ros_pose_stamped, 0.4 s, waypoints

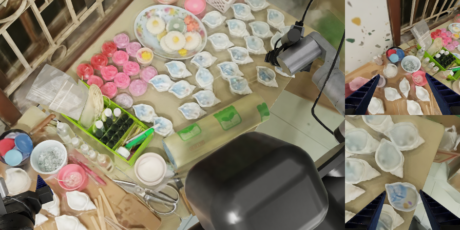R 384 -546 36, 31 -30 -90, -74 -67 -3, 74. L 432 320 255, 77 -22 -60, -25 -97 3, 103. Camera 49 120 1302, 29 -19 -94, -56 -83 0
right_pose: {position: {x: 0.3844, y: -0.5462, z: 0.0357}, orientation: {x: 0.889, y: -0.399, z: 0.210, w: 0.076}}
right_gripper: {position: 0.0742}
left_pose: {position: {x: 0.4320, y: 0.3198, z: 0.2546}, orientation: {x: 0.888, y: -0.106, z: 0.442, w: 0.070}}
left_gripper: {position: 0.1034}

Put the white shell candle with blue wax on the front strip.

right_pose: {position: {x: 0.3789, y: -0.5417, z: 0.0491}, orientation: {x: 0.889, y: -0.400, z: 0.210, w: 0.076}}
right_gripper: {position: 0.0744}
